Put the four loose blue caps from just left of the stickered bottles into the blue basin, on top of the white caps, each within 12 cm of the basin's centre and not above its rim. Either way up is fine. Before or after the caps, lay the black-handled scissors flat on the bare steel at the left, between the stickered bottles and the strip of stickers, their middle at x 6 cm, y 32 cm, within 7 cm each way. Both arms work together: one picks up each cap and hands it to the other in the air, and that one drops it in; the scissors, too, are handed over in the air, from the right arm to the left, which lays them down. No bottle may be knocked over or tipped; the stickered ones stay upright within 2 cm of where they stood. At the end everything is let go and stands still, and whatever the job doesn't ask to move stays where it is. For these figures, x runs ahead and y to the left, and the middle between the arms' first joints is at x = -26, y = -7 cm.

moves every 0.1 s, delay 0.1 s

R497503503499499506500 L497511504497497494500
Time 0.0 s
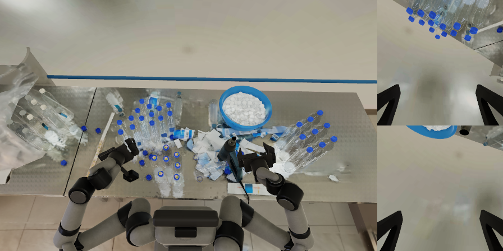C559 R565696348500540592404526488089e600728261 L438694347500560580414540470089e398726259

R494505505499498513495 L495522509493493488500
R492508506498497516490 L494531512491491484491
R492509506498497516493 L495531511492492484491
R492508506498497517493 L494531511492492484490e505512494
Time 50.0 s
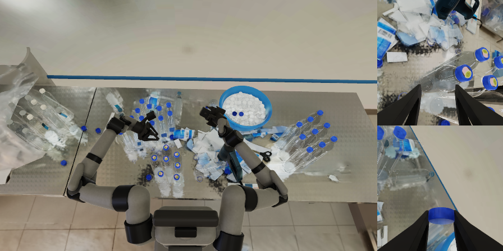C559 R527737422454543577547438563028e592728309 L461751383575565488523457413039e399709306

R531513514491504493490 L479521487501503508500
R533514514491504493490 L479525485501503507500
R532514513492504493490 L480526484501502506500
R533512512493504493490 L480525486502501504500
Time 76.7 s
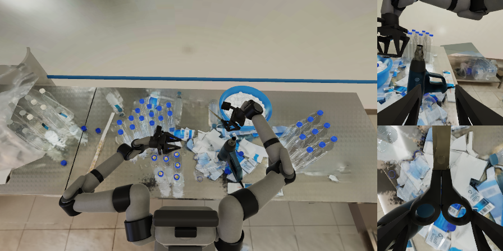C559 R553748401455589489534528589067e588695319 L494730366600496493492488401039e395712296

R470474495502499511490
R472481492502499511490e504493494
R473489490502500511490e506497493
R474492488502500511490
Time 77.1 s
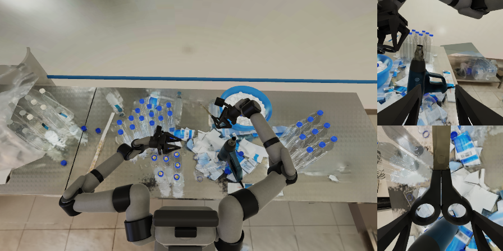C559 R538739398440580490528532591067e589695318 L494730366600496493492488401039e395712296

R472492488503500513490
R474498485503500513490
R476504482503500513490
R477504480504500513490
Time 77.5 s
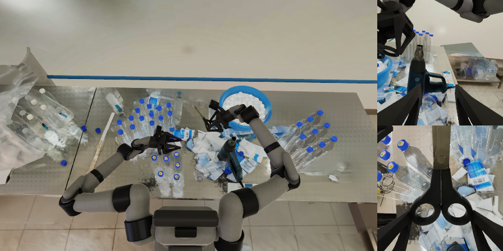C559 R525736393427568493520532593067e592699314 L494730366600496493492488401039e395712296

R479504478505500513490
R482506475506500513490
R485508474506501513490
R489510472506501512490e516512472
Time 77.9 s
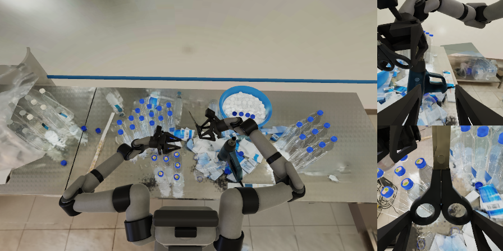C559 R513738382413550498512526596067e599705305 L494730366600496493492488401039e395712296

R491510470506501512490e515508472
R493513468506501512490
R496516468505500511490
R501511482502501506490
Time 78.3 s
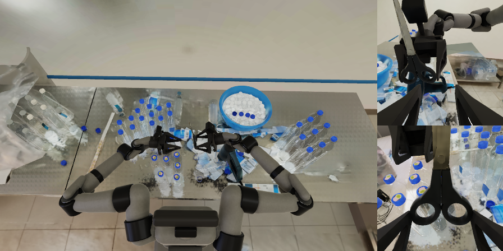C559 R509740371406535502508518598067e604707296 L494730366600496493492488401039e395712296

R501510485502501505490
R499507483505500506490
R499510480504500505490
R496510490
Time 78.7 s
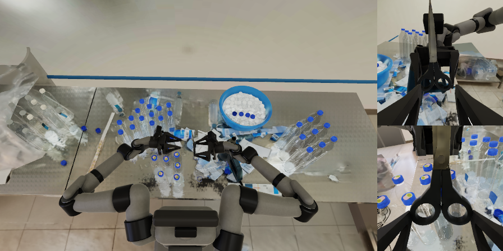C559 R508744363403524504507513599067e605707291 L494730366600496493492488401039e395712296

R492506497
R489502500
R490500500e497502506
R492500500e497498506
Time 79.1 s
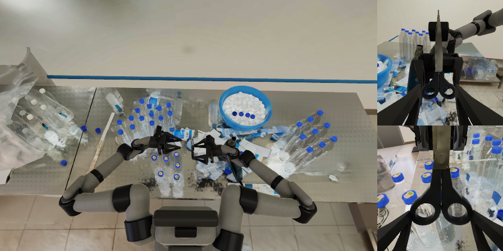C559 R505746362403524504507513599067e605709291 L494730366600496493492488401039e395712296

R494498504
R494497505
R494500502
R497500501
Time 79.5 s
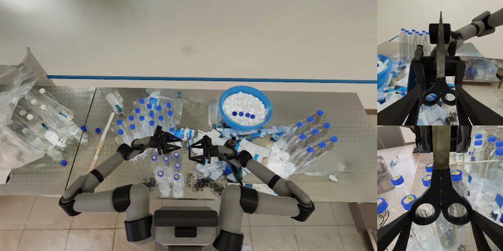C559 R502746362403524504507512599067e604710293 L494730366600496493492488401039e395712296

hold
hold
hold
L512498499500501501500
L524495498501502503500
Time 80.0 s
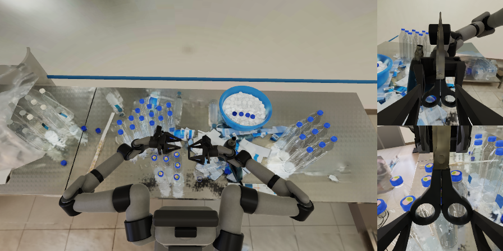C559 R502746362403524504507512599067e604711293 L494730366600497493492488401039e395712296

L525495498
L521495497
L513499499
L509499498
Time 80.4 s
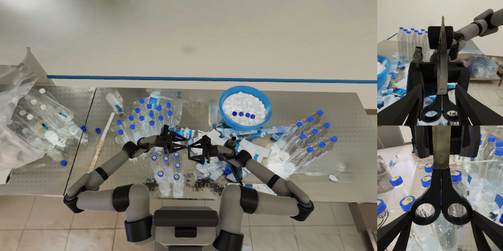C559 R502746362403524504507512599067e604710293 L502729366600499492492488401039e397715299

Re499493503 L505499499500500500467
Re499493503 L504500498500500500467
R501498503 L503501498500500500481
R499498499 L501500500500500500495
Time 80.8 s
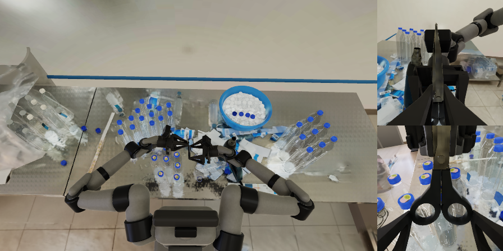C559 R502748363403525505508513599067e604709293 L503729365600498491491488401011e397716300

R499498498
R499498498
R499499498500499501515
R499499499500499501515
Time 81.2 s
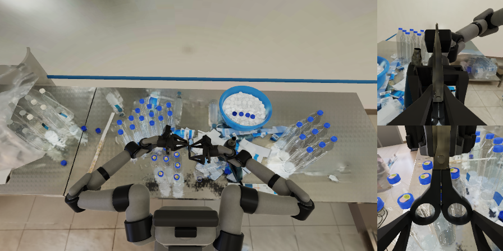C559 R502747363403525505508512599068e604709293 L503729366600498491491488401011e397716300

R499499499500499500512
R500502500
R500502501
R500502501
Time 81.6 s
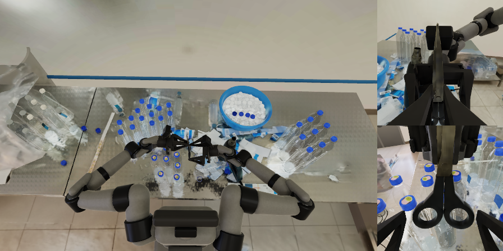C559 R502746363403524504507511599081e604709293 L503729365600499491491488401011e397716300

hold
R505500500 L487499501
R509497500 L474499502
R514494500 L466492504502501504490
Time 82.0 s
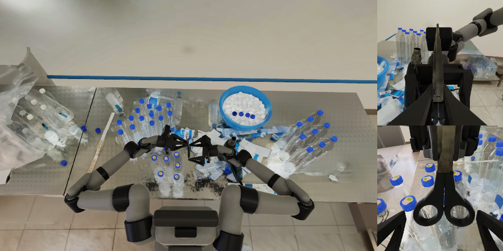C559 R502746362403525503506512599081e604708293 L501728365600498491491488401011e397714299

R517491500 L466487504503501508490
R515492501 L473485504503501508490
R518491501 L472488503505502511490
R521488500 L468493501505504514490
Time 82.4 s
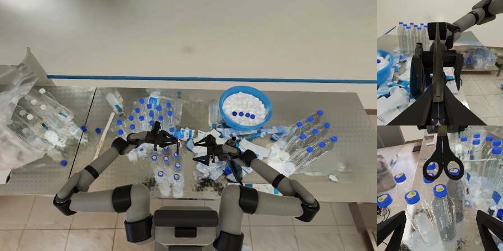C559 R508744362403525503507513599081e605702291 L489724366599508489490491401011e394703295

R522489501 L461498503507504518490
R518491501 L461502502508504519490
R511496501 L462508500507504518490
R505498502 L462511500506504518490
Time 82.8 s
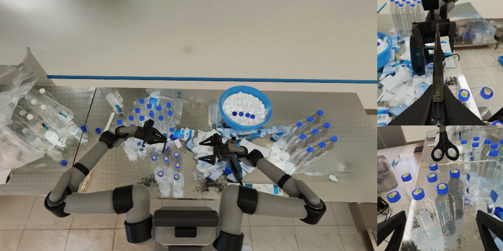C559 R514740361403525503506513599081e605695288 L476724367594532485485498401011e393693292

R502499502 L464515499506504518490
R502499502 L466515498507504517490
R502499502e497494501 L468518497507504516490
R502499501e497494501 L468521496507504516490
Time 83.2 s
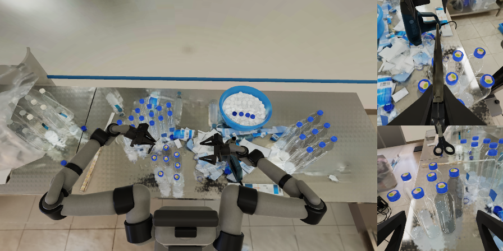C559 R515740361403525503507513599081e605694288 L462731366582555484479502402011e393687289

R500496501 L469523494506504515490
R499497501 L470526493504504515490
R500504497 L471526493504503515490
R500503498 L472526493505504514490
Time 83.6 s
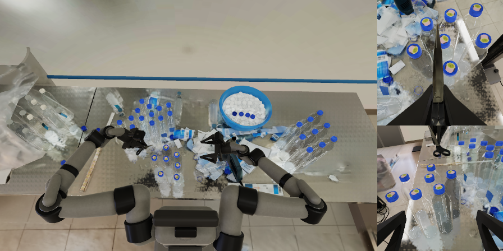C559 R515739362403525504507512599081e605692288 L450741364567573485473505404011e394683286

L472526493505504514490
L475527493504504513490
L475527492504504513490
L475527491504504513490e503488498
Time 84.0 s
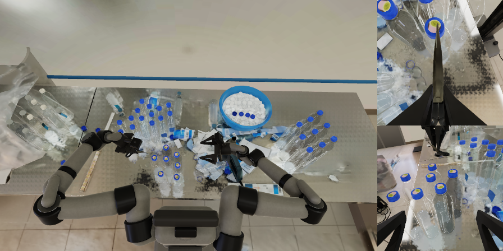C559 R515739362403525504507513599081e605692288 L437752362547587488466506406011e394679285

L475527491504504513490e504487499
L473530490504504514490
L473531489503503513490
L476528490503504512490
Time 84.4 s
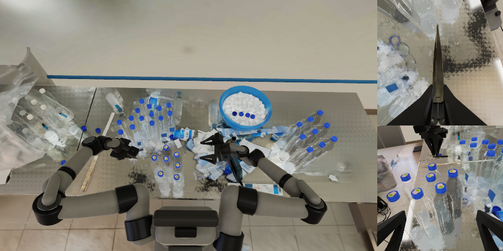C559 R515739362403525503507512599081e605692288 L428762360531595493461506408011e395676284

L476527491504504512490
L476528490503504512490
L475529490503503512490
Re497495501 L475529492504503511490
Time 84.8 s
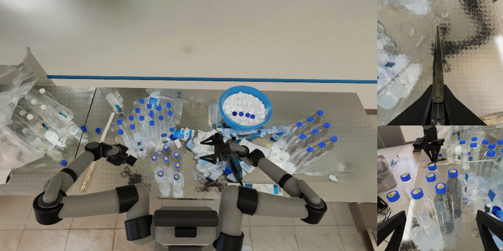C559 R515739362403525503507512599081e605692288 L417774358512599498454504411011e396675285

Re497495501 L476529491503503511490
R500497502 L478530491502503510490
R499497502 L481531491502503509490
R499504497 L482532491502502508490
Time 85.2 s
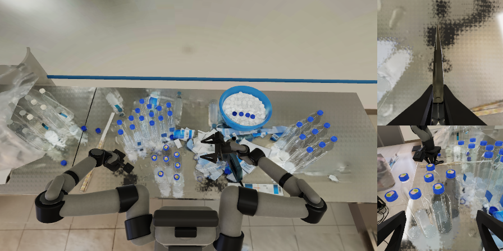C559 R516739363403525504507511599081e604691289 L408784356498600503450502414011e395677286

R499503497 L489534492501501505490
L495535495
L500528496
L498519500
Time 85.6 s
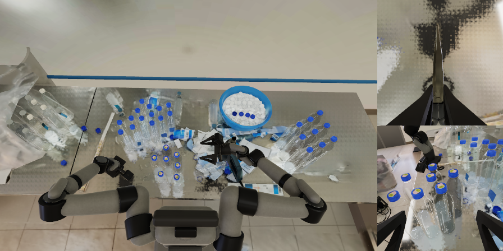C559 R515739362403525503507513599081e604691288 L405797353493600504448499415011e393685287

L497512501
L496510501
L497508499
L497506499
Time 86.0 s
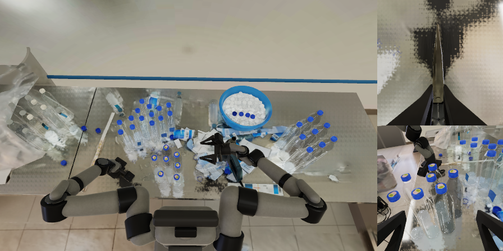C559 R515739362403525503507513599081e604691289 L405802353493600505448500415011e392690288

L495504500
L495503499
L496502499500500502518
L496501499500500502518
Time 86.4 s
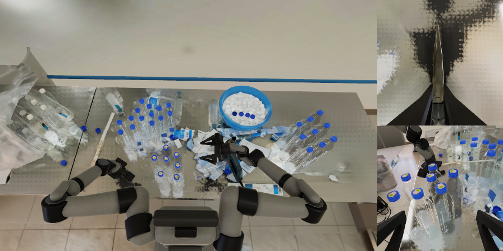C559 R515739362403525503507512599081e604691289 L405803354493600505448501414013e392691288

L497501499500500501515
L498501498
L498501498
L499501498
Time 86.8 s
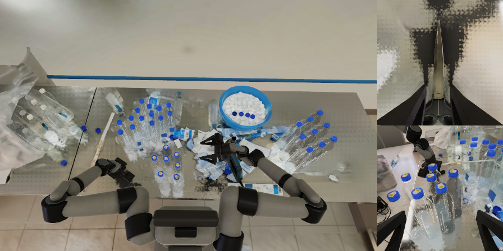C559 R515739362403525503507512599081e604691289 L405803354492600505448501414027e392691288

hold
L499487499
L499474499
L500477503
L501478505501501500533
L503480501500500499533
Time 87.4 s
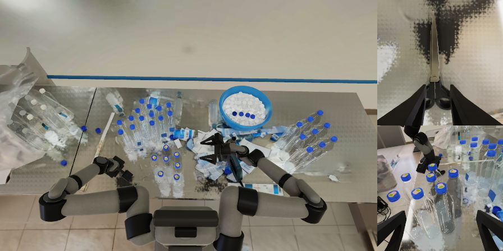C559 R515739362403525503507512599081e604691289 L403796353490599505449499414034e394684288

L502479501500500499519
L500481503
L502486501
L503489500
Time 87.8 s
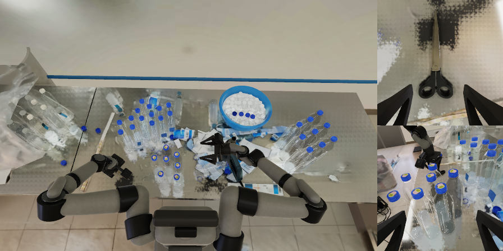C559 R515739362403525503507512599081e604691289 L403790353491599504449499414059e395679287

L503490500
Re497496501 L503490500
Re497495501 L504491501
R500498502 L503491501
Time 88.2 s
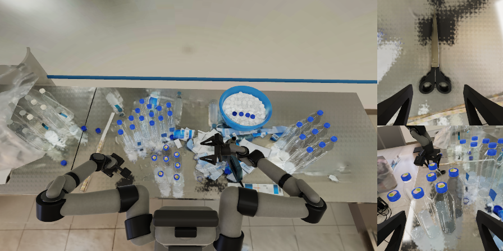C559 R515740361403525503507513599081e604690289 L403787353491599504449499414059e396676286

R499497501 L503492500
R500502498 L503495500
R500502499 L503497501
L504499501
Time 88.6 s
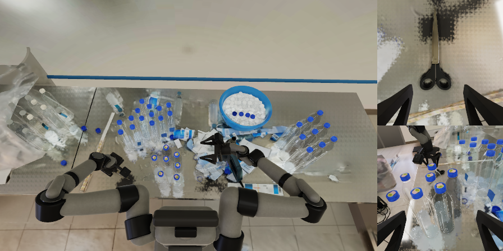C559 R515740362403525504507513599081e603690289 L403785353491599504449499414059e397674286

L504499501
L503498501
L503498500
L503499501
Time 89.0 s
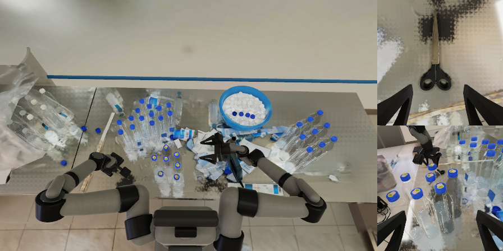C559 R515740362403525504507512599081e603690289 L404785353491600504449499414059e397674286

hold
hold
hold
hold
